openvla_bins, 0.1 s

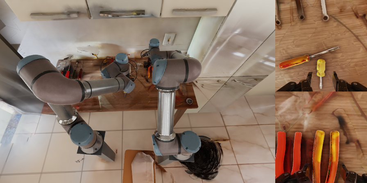R 122 -200 1316, 0 51 86, -100 3 -2, 70. L -98 -50 1148, 0 51 86, 99 11 -7, 45. Camera 1047, 0 -51 -86

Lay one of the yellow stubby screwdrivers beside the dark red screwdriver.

130 125 117 128 126 129 201 128 133 136 128 128 128 132
